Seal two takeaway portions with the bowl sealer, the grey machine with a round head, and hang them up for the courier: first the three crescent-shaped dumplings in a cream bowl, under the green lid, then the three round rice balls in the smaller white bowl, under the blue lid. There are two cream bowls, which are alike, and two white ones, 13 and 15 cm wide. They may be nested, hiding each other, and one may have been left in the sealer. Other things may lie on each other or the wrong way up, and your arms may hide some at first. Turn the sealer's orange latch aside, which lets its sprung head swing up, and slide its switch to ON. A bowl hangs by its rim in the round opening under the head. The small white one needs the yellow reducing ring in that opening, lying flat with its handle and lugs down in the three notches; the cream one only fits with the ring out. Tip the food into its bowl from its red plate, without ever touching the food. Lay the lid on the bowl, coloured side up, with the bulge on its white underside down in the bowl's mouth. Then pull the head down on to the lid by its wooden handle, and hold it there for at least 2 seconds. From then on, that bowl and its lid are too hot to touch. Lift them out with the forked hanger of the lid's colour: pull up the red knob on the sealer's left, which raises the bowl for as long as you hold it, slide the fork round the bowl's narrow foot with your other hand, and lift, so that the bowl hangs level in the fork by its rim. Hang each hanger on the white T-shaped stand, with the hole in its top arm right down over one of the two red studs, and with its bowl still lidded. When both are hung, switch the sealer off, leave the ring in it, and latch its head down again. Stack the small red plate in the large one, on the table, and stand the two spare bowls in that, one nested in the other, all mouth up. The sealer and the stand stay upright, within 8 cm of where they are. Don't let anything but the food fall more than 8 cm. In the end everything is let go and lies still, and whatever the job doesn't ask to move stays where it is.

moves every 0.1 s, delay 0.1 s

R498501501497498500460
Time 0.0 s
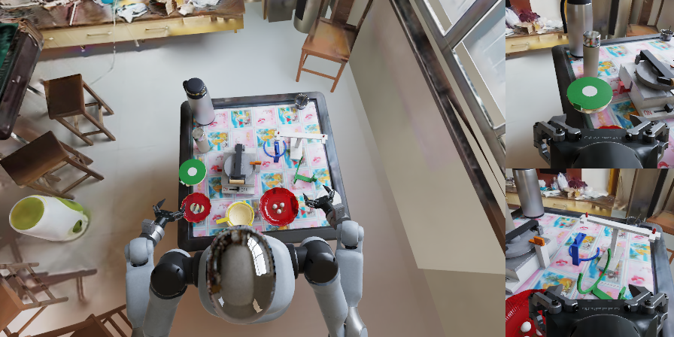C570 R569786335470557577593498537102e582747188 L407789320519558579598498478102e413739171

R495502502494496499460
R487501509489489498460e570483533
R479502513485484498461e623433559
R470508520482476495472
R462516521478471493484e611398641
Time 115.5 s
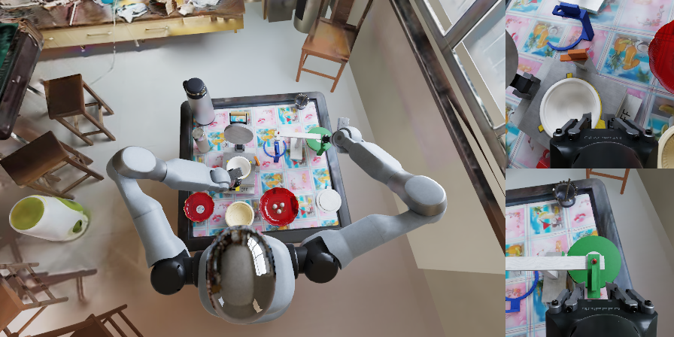C570 R593785397502591542600502491032e624674290 L483810355525590534541522412021e402671318

hold
R498502496498493500500 L488496494501497498500
R496503492497487499500 L477493489502493496500
R496505485494479498500 L461490480503488493500
R493506479492471497500e492482504 L454487474504486491500
R493507476491468497500e485475511 L448487469503484491500
R494507474490465495500 L450486469503484490500
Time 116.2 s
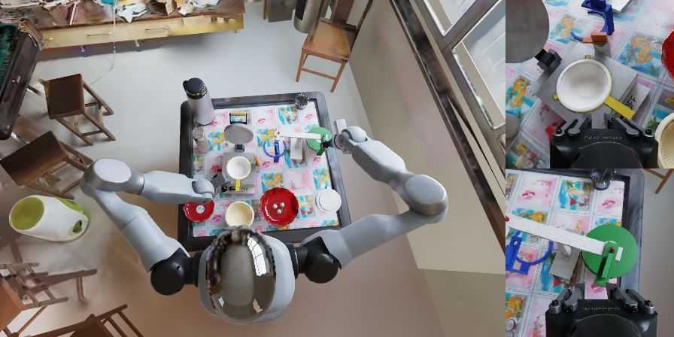C570 R588788389490594532596501529032e623671291 L466805349527585545559522423021e384672303

R494508475491465494500 L450485470504484490500e435516420
R493509476493465494500 L449486470504483490500e438524402
R491511474495464494500e473476520 L450486470503483489500
R491513473497464493500e474477518 L452486471503484489500
R492513471500463491500 L454485473504483489500
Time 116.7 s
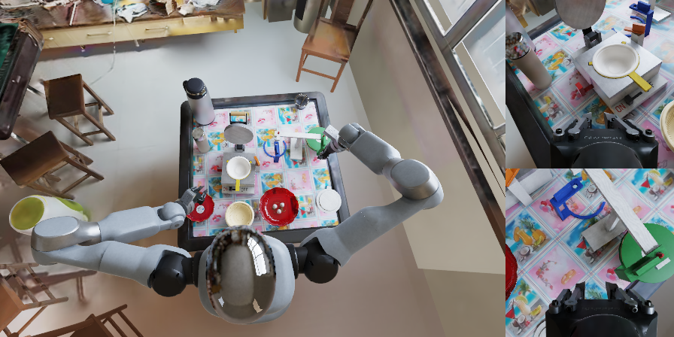C570 R583793375485598512558499581032e613661298 L439797336526576559582516445021e357677262

R489514471501463492500 L444482474505482490500e526421493
R487516470503464493500 L434484469504480490500e530427496
R487516472505464493500 L437486471504481491500
R486517470506464494500 L455491478503487494500
R486517469506464495500e503499495 L466494484502491496500
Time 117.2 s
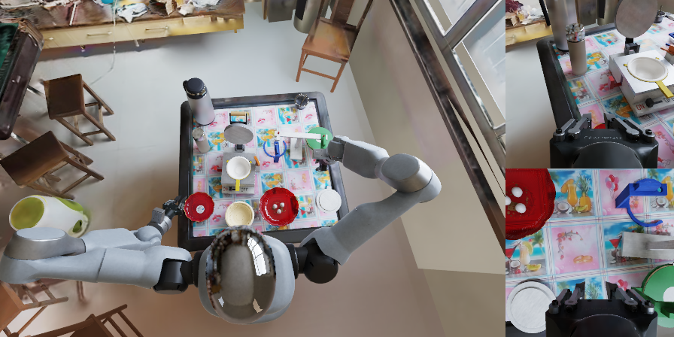C570 R579801363493599512494487599032e608655301 L414789324520566572596503472021e365654253

R486517468506464498500e508503493 L480496492501494497500e501495481
R485518469506464500500 L488498495500497499500e497501476
R487518468505464502500 L496498500
R487518468504464504500
R489518469503465506500e513513495
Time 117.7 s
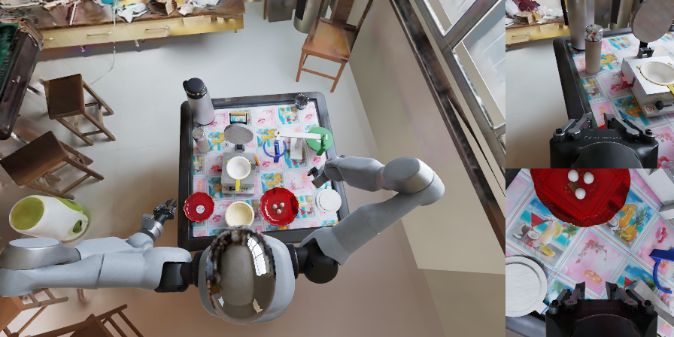C570 R573809349484597519433476570032e609656300 L406788321516565575598500479021e366651247

R489519469502465507500e515517495 Le496506484
R490518471502465509500 Le495507481
R491518473501465510500
R493518474500467509500
R493517476501467509500
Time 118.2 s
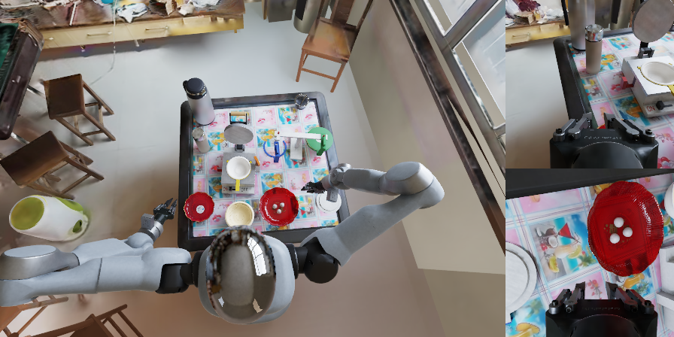C570 R566817334461592504409461513032e614664300 L406788321516565575598500479021e366652242

R494514481501474508500e504522508 Le497505490
R497512486500481506500e503518507 Le497505488
R497507493500488504500
R499504497500494502500
hold
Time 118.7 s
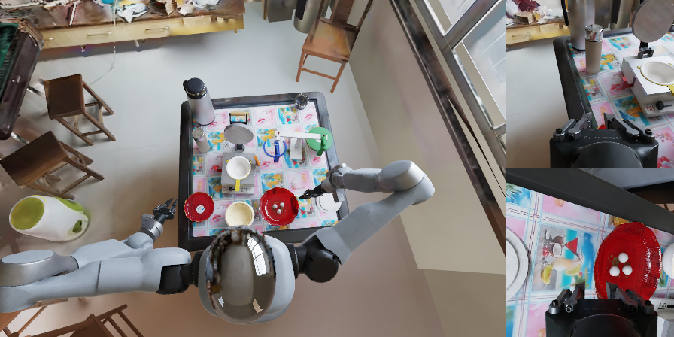C570 R564822326452587488416451479032e615672304 L406788321516565575598500479021e365653239

hold
hold
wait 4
R494510499
R489519497501500500500
R487523494
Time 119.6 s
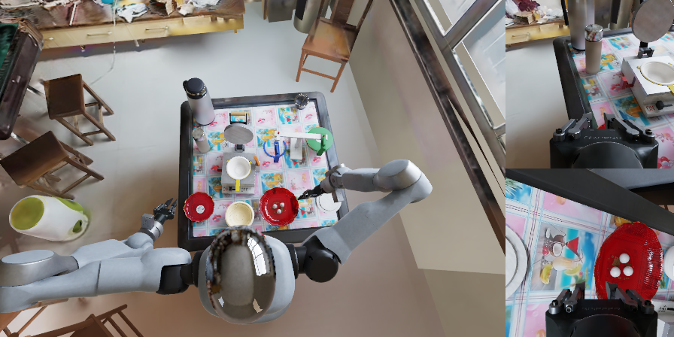C570 R562825326452587489416451477032e614674306 L406788321516565575598500479021e365653239

R487522493
R491516496
R494510497
R498505500
hold
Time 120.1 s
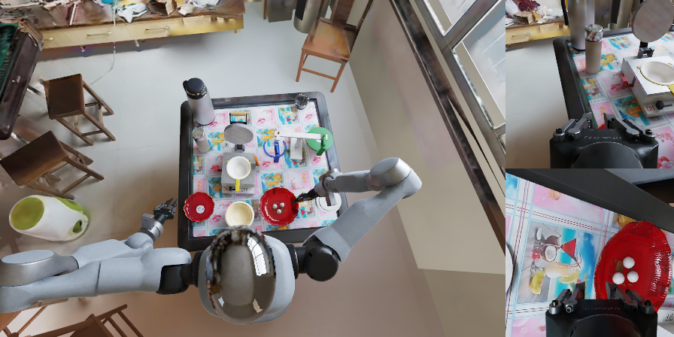C570 R558833324452587489416451477032e613681310 L406788321516565575598500479021e365653239

hold
hold
R500500500501500500467
R500500500501500500467
R500500499500500500477
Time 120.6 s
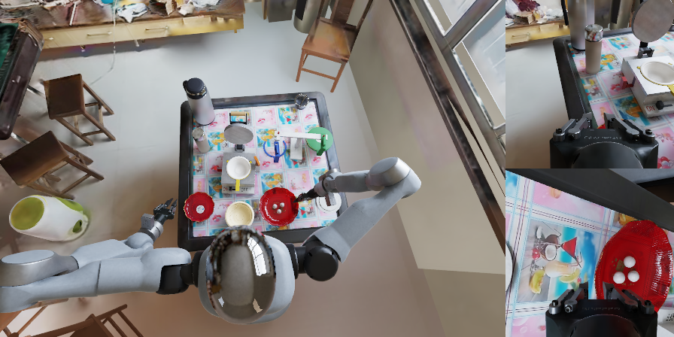C570 R557833324452587489416451477013e612681310 L406788321516565575598500479021e365653239

hold
hold
hold
hold
R501488499500500497498
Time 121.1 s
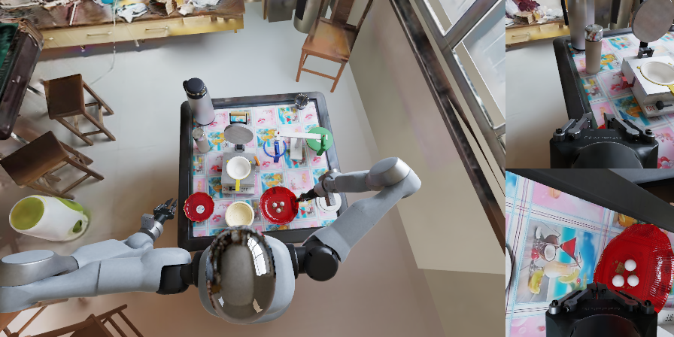C570 R557833324452587489416451477002e612680310 L406788321516565575598500479021e365653239

R501476499501500495498
R490465500500503496498
R483462500498506497498
R470464500495511499498
R461467500493515500498
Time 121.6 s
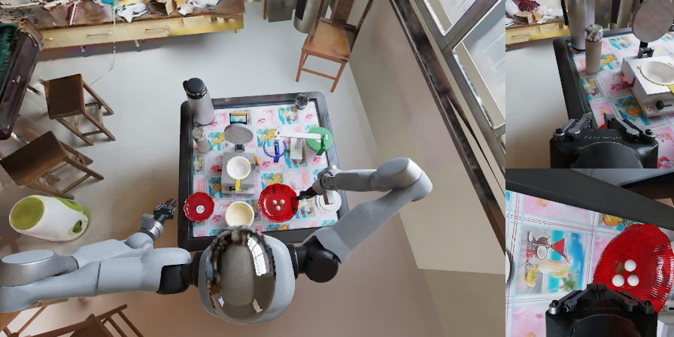C570 R555821324458590491411457485002e612670306 L406788321516565575598500479021e365653239

R455469499492516500498
R455470499491516500498
R454473499491516500498e489489504
R454475499492517500498e490491505
R451477499492518500498
